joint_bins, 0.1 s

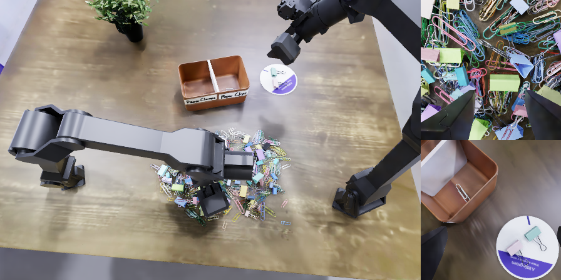R joints -41 105 103 -62 -16 -30, 369 -162 210, 25 44 -86, 87 -50 0, 86. L joints -19 117 95 -67 0 -26, 11 8 69, -1 -2 -100, -89 -46 1, 38. Camera -108 -23 678, 37 4 -93, 9 -100 0

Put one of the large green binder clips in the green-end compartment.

128 128 128 128 128 128 254 128 128 127 128 128 127 115
